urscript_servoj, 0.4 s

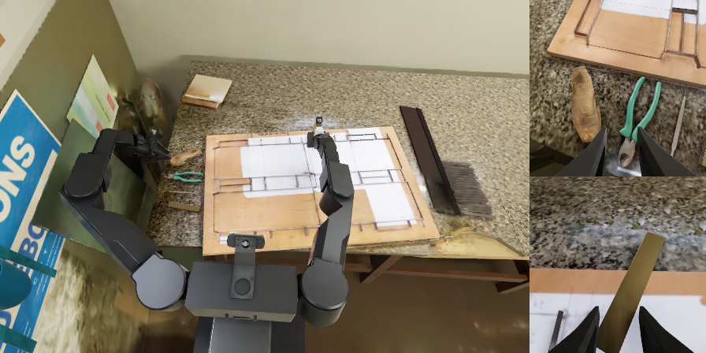R joints -75 14 81 -14 -81 11 25, 782 -248 28, 78 17 -61, 19 -98 -4, 35. L joints 99 -52 -113 46 74 -74 -12, 538 368 138, 27 -66 -70, -93 -37 -1, 27. Camera -184 -46 1088, 56 1 -83, 5 -100 2
servoj([-1.3151, 0.2443, 1.4156, -0.2483, -1.4214, 0.1917, 0.4411]) # right
rq_move(167) # right
servoj([1.7213, -0.9145, -1.9724, 0.8007, 1.2877, -1.2976, -0.2161]) # left
rq_move(187) # left

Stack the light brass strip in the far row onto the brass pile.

servoj([-1.3308, 0.2353, 1.4171, -0.2413, -1.4233, 0.1226, 0.5064]) # right
rq_move(163) # right
rq_move(183) # left
